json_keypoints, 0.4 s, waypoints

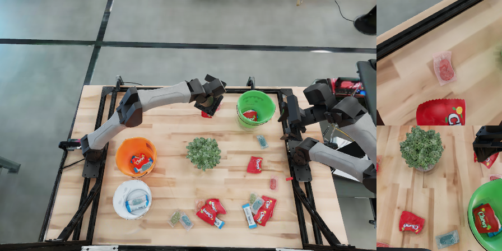R 65 -330 207, 2 67 -74, 100 -2 1, 74. L 212 -47 71, 35 -29 -89, -54 -84 7, 49. Camera -305 24 1045, 41 1 -91, 2 -100 -1
{"right": {"points": [62.8, -410.8, 296.2, 17.9, -329.2, 207.2, 111.6, -330.9, 207.8]}, "left": {"points": [169.6, -12.1, 177.6, 193.3, -76.4, 73.2, 230.4, -18.3, 68.7]}}

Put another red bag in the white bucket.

{"right": {"points": [62.8, -410.7, 296.4, 18.0, -329.1, 207.3, 111.7, -330.8, 208.0]}, "left": {"points": [160.1, -13.9, 225.3, 184.6, -83.7, 125.5, 221.6, -31.4, 118.8]}}
